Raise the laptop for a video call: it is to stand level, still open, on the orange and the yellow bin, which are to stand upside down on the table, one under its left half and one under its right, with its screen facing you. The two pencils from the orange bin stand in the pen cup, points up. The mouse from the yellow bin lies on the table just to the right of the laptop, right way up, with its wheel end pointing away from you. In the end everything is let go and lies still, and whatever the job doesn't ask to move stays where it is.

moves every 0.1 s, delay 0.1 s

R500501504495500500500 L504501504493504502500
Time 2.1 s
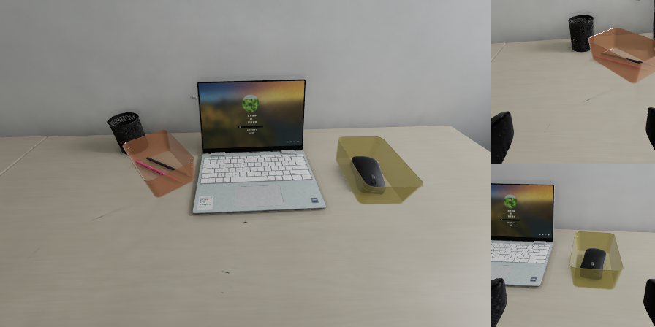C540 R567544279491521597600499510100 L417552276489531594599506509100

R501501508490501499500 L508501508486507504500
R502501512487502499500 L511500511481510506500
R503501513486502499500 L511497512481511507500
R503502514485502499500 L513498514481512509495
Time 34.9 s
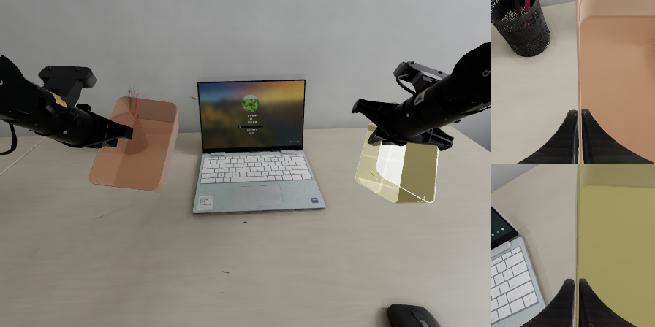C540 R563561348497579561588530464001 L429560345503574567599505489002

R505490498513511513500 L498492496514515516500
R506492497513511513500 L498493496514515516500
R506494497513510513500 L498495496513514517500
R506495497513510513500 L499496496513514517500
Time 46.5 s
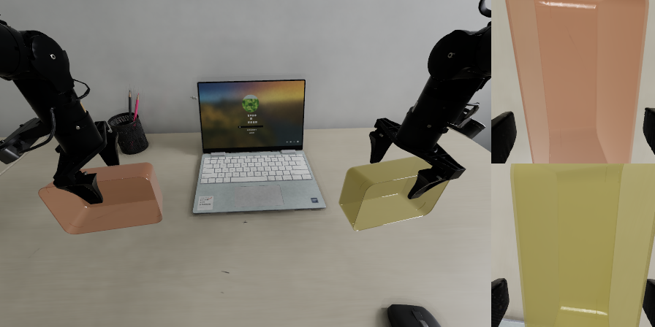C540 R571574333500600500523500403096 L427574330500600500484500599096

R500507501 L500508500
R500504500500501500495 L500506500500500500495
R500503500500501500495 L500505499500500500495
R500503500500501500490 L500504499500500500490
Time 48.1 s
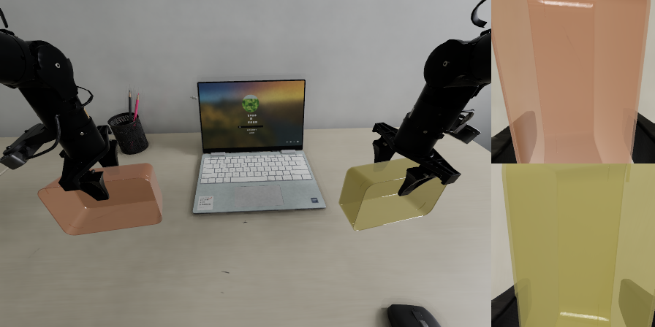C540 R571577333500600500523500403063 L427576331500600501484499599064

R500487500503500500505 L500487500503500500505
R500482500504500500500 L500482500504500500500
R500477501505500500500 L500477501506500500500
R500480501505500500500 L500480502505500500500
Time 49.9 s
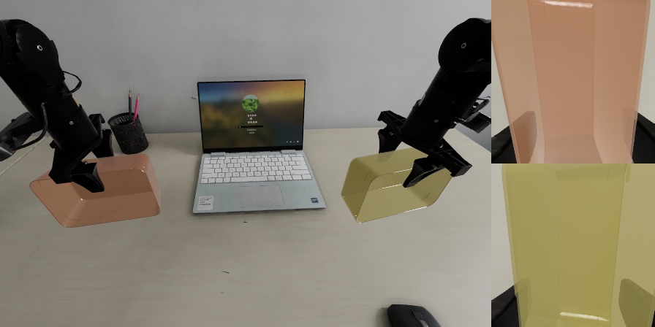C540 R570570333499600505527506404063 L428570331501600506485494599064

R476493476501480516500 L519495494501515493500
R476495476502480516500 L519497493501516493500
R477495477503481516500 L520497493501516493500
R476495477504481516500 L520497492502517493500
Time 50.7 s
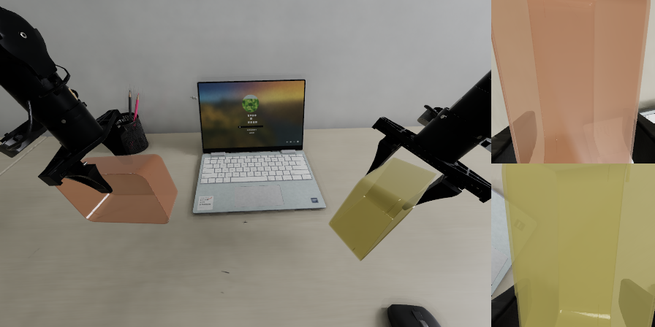C540 R555565315465594501561524425063 L438566327518598507515490598064

R475497478509484518500 L521498490503516493500
R474498477510485518500 L521498491504516493500
R473498477511486518500 L520497492504516493500
R473499476513486517500 L520498492504516493500
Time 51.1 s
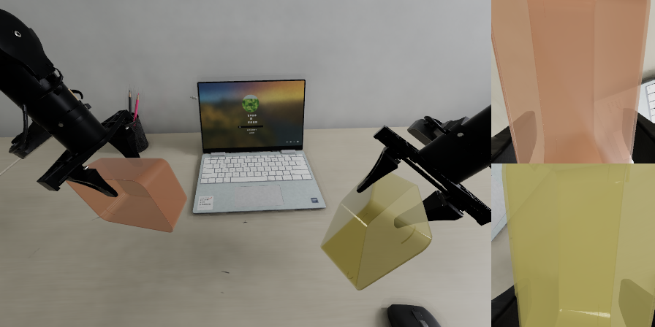C540 R547565307447585500568542441063 L443565324526596507530485594064

R472500476513487517500 L520498491504516493500
R472502475514488517500 L520498490505516492500
R470504473514488518500 L519498490505516492500
R470506472515489517500 L518499491505515492500
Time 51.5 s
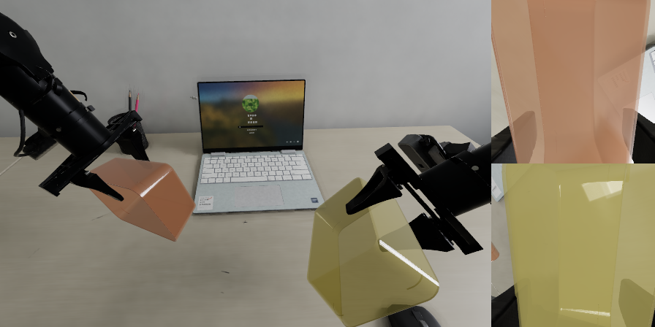C540 R538565297433574501567562459063 L449564321535593506543479588064

R469507472515489516500 L517499491505514493500
R477505480512493511500 L514499493504510494500
R477506481512493510500 L513499493504510494500
R475510478512492509500 L514499493505511494500
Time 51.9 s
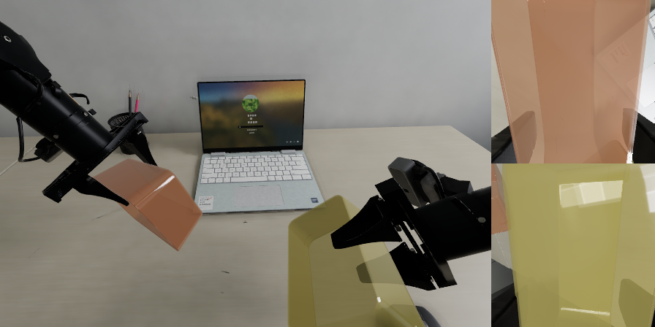C540 R529567288422562501560576477063 L453564318543590504552471580064

R477510479511492508500 L512500493504510495500
R477513479509492507500 L513499492505510494500
R476516479509492506500 L515500490506512493500
R477518483507494504500 L516500488507513492500
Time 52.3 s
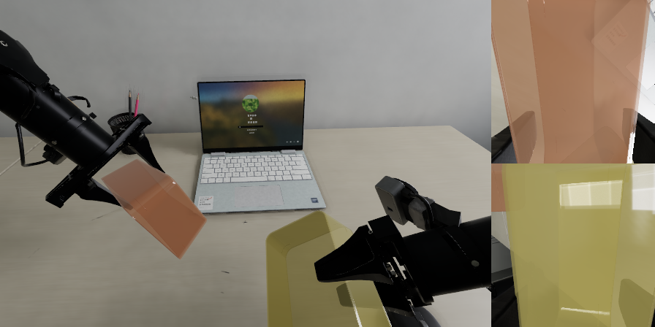C540 R522570280417556500556583494063 L456564316548588504558465573064

R480518488505497503500 L516500487507514491500
R484516495 L516499487507513491500
R486516498 L516499487508513491500
R492512499 L515500486508512491500
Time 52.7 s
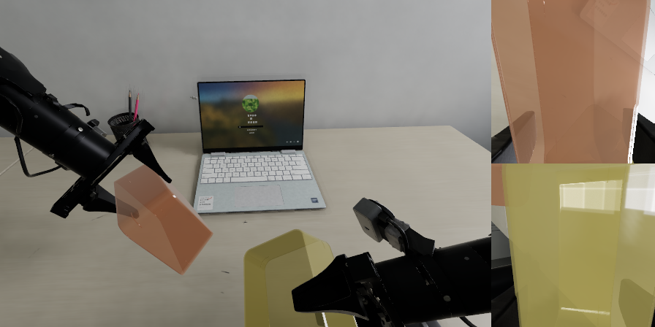C540 R515575277415553498553585502063 L460563311556583503564454562064

R496508499 L514501485509512490500
R499505499 L514501484509512490500
R500505498 L514501483509512490500
R501505498 L514502482509511490500
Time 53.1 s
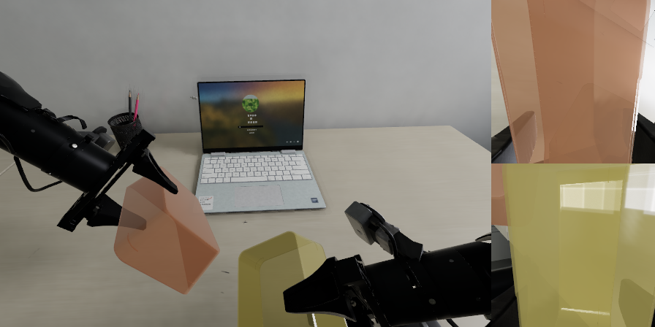C540 R513576277415553499553585502063 L464564306565576502566443549064

R501505498 L513502481510511490500
R501504498499500500507 L513503481509510491500
R501504498 L511503483509509492500
R501503498 L509503485508507493500
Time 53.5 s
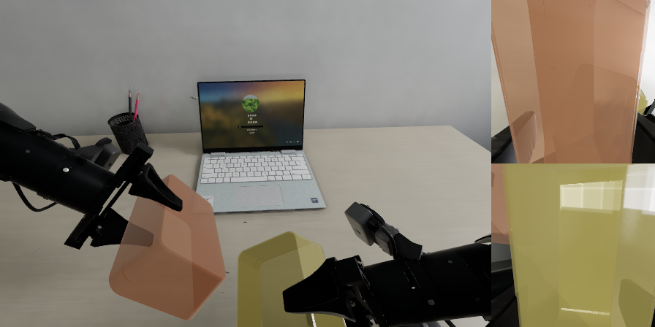C540 R513576277415552500552585502063 L468565300572569500565432535064

R502503498499500499516 L508503487506505494500
R502503499499500499516 L507502489505504495500
R501501500500500499510 L506502491504504495500
R499498500 L505502492504504496500
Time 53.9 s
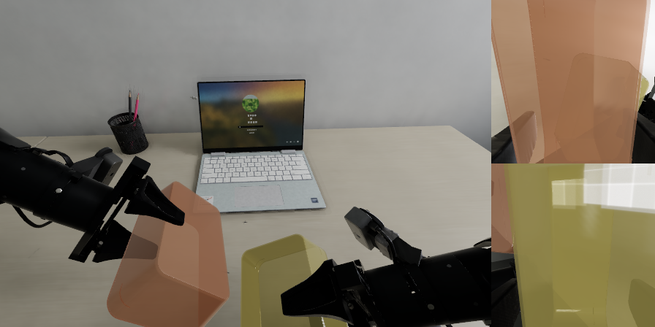C540 R514578276415553499553585500078 L470566295576565501563427527064

R499497501 L505501491504503496500
R499497501 L505502490503503496500
R499497501 L505501493502503497500
R499497501 L504500496502502498500
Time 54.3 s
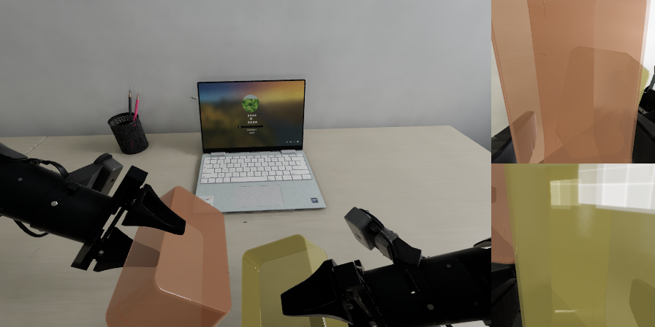C540 R514578276416554499554584500079 L471566293578563501561424523064

R499497501 L503500498
R499498501 L503500497
L503500497
L503500498
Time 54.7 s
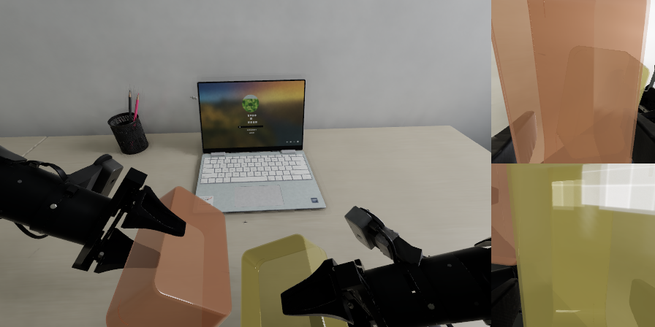C540 R514577276416553499553584501079 L471566293578562501561424521064

L502500498
L502500498
hold
hold
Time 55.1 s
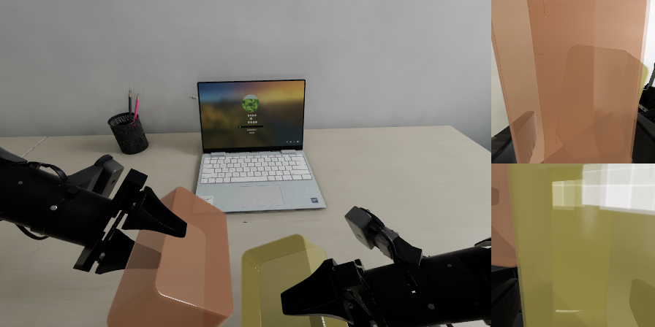C540 R514577276416553499553585501079 L471566292579562501560423520064

hold
hold
R500499500500500500520 L503503489503503497500
R500499500500500500520 L507507478506505494500
R505500501500500497510 L509510471509506493500
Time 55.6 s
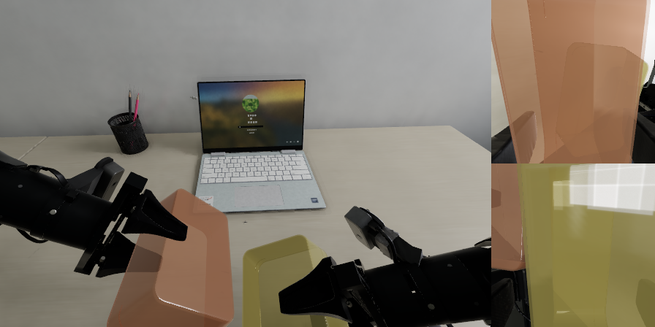C540 R514577276415553499553585501093 L472567290580561501559422519064

R510502501500500493500 L509509471510506494500
R514507501500500491500 L508509475510505495500
R515513501500501490500 L507510478510505496500
R516517502500501490500 L507510484508503497500
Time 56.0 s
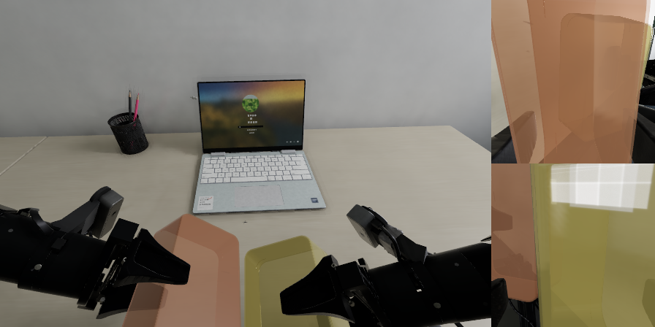C540 R515577276418558498558582501098 L475570280584554500554416508064

R516518502500501490500 L508510489505502498500
R516518501500501490500 L508511494
R515519500499501490500 L507512495501501500500
R516519500499501490500 L507512497
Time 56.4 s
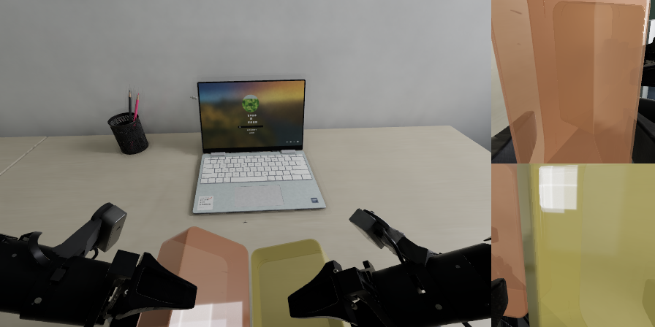C540 R519581276424565499565576502098 L478573276586552502552414500064

R516518499499501491500 L507512498
R518512499498501492500 L505509499
R520506498498501493500 L502506499
R515504497498501495500 L500504499
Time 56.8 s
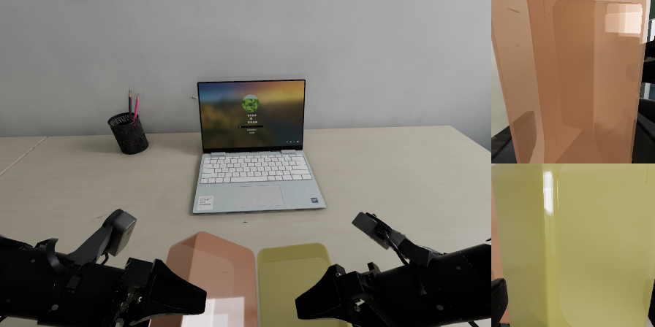C540 R523584277429570500570571502098 L480575276586552502552414499064

R510503498499500497500 L499504498
R506504498 L499504498
R505504499 L499504498
R504503499 L499504498
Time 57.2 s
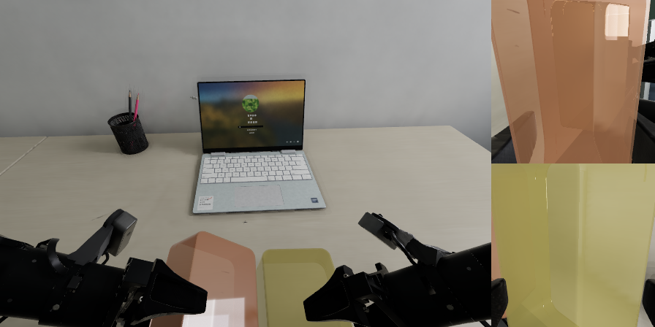C540 R525584277430572499572570502098 L480575276586551502551414500064

R504503499 L499503498
R504503499 L499503499
R503503499 L499503499
R502502499 L499503499
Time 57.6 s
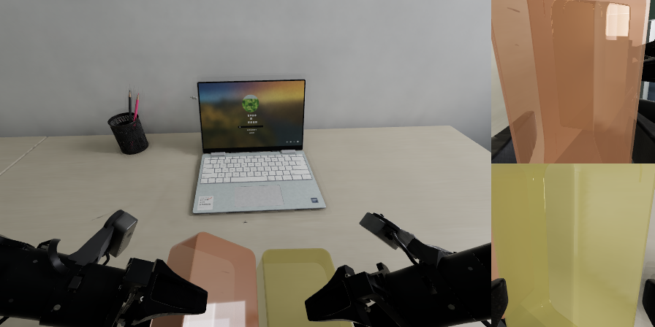C540 R526585277431572499572569501098 L480575276586551502551414500064

R501501499 L499502499
L499502499500500501507
L499502499
L499502499
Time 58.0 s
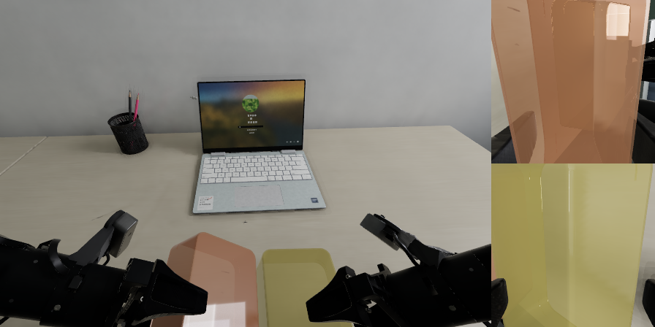C540 R526585276431572499572569501098 L480575276586551502551414501064

L499502499
L499502499
L499502499500500501516
L499502500500500501516
L500499501500500499510
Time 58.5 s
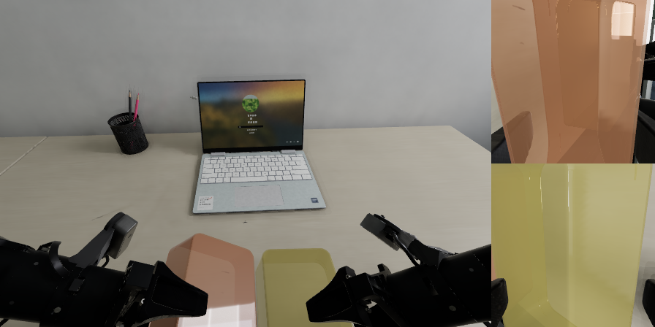C540 R526585276431572499572569501098 L480577276585553502553415500074

L503493501500500497500
L503493501500500497500
L503493501500500497500
L503494502500500497521
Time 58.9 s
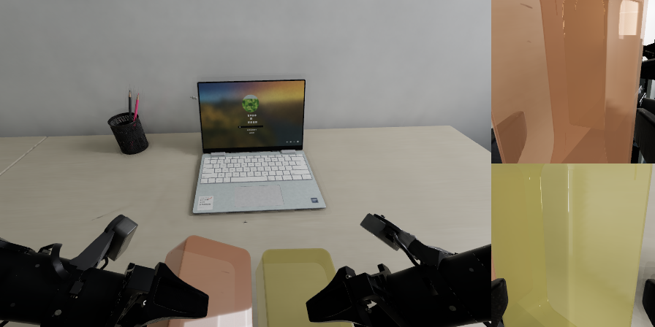C540 R526585276431572499572569501098 L479577275584554501554416500079

L502495502500500498521
L501497502500500499510
L500498503
L500499503
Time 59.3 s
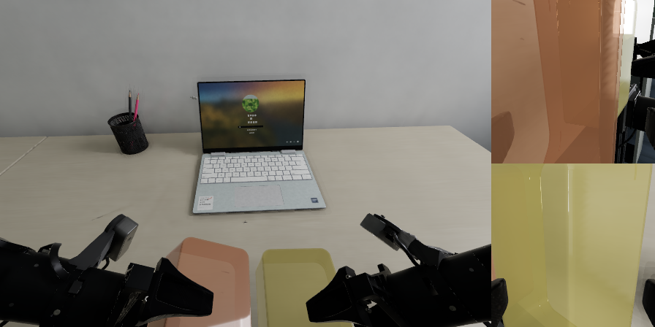C540 R526585276431572499572569501098 L480576275585552500552415501099

L500499502
L495500501501500503500
L490501501501500507500
L487506501501499509500
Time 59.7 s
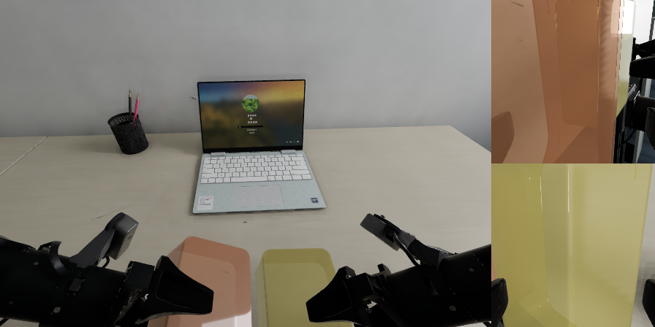C540 R526585276431572499572569501098 L480576275585553500553415501099

L484513502500499510500
L484517502500499510500
L485518502500499510500
L485519501500499510500
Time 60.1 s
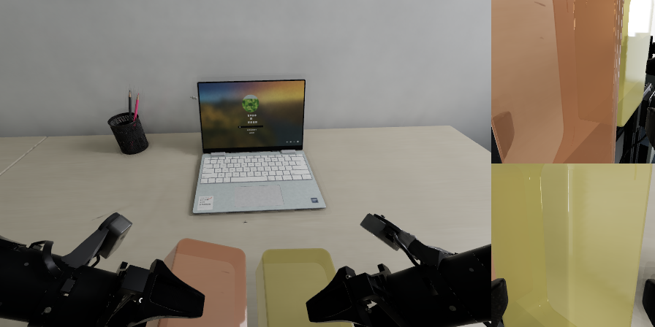C540 R526585276431572499572569501098 L476578275580560500560420500099

L486519501500499510500
L489516501499499508500
L489515499499499507500
L489514499499499507500
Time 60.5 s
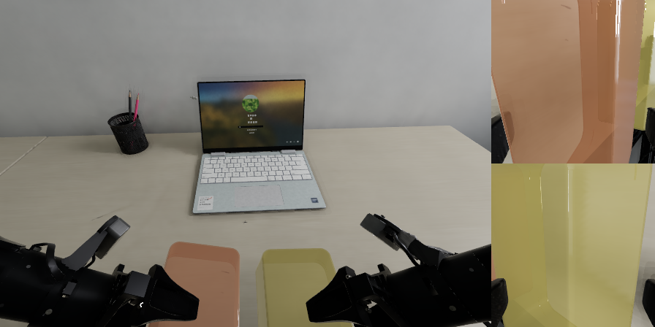C540 R526585276431572499572569501098 L473582276575566501566425499099

L489513499499499507500
L488509498499499506500
L488506498498499505500
L488503498498499504500
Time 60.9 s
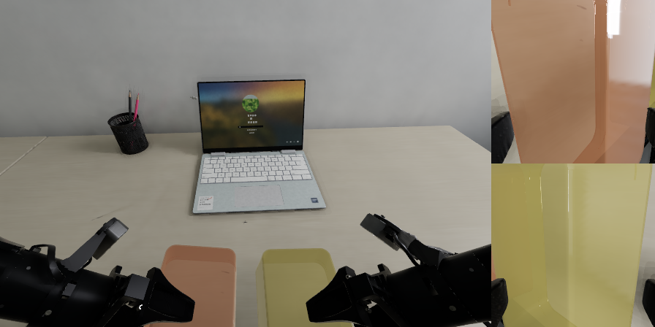C540 R526585276431572499572569501098 L471584276572569501569428499099

L488502499499499504500
L491501500
L494502500
L496502500
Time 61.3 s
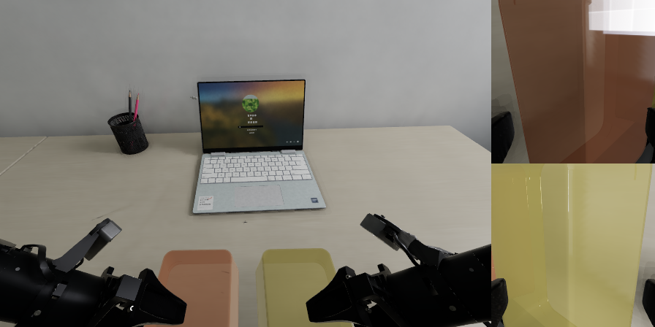C540 R526585276431572499572569501098 L468584275571571500571429500099

L497502501
L497503501
L497503501
L497503501
L498502500
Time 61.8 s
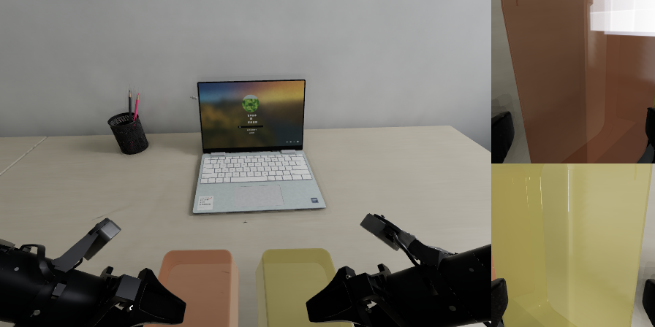C540 R526585276431572499572569501098 L468584275570571500571430500099

hold
hold
hold
hold
